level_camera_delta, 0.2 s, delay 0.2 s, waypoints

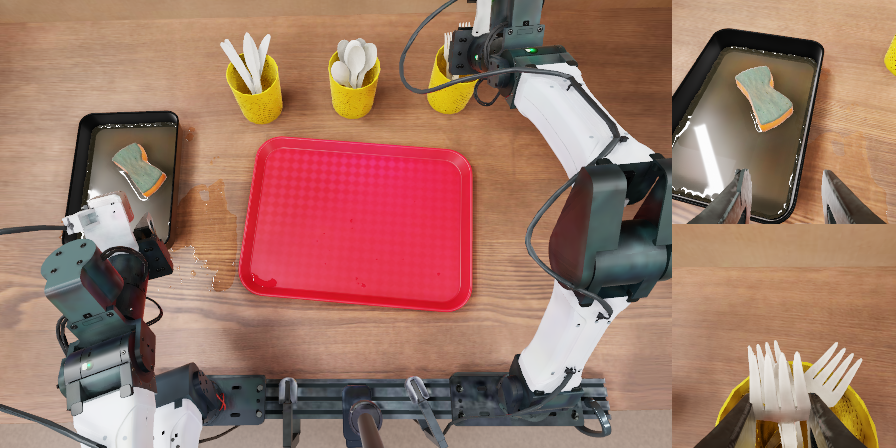R 214 646 518, -11 69 71, 99 8 8, 25. L -297 624 191, -22 54 81, 96 0 26, 37. Camera 790, -1 96 29, 100 1 0

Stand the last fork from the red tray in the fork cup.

R504502497501502498511 L500501500499500499499
